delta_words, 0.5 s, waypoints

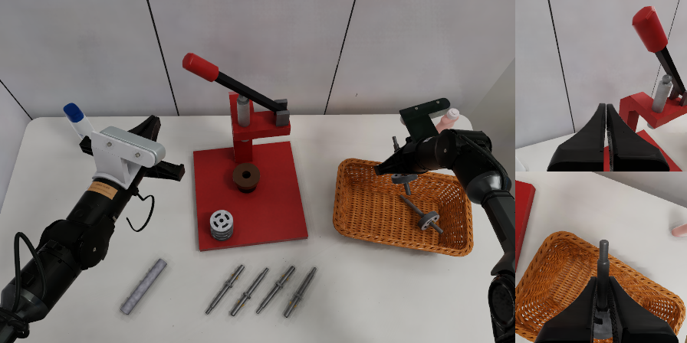R 298 743 422, -9 90 42, 95 -6 32, 10. L -166 552 378, 31 13 94, 95 0 -31, 0. Camera 927, 0 88 47, 100 0 0

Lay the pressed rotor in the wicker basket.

R right 29 down 9 near 29 tipnear 11 tipright 2 close 10 L right 0 tipaway 0
